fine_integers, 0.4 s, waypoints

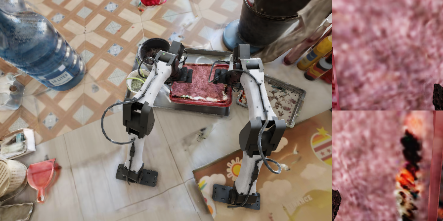R 498 -111 119, 24 22 -95, -1 -97 -23, 92. L 485 93 110, 20 -24 -95, 4 -97 25, 93. Camera 51 19 891, 32 14 -94, 19 -98 -9
49833,-11129,11886,-28946,490,-3534,9152,48475,9283,11030,28781,974,2825,9266

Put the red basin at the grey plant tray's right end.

48977,-7643,9815,-27969,-310,-2388,9068,50130,6195,10192,27858,51,3355,9040
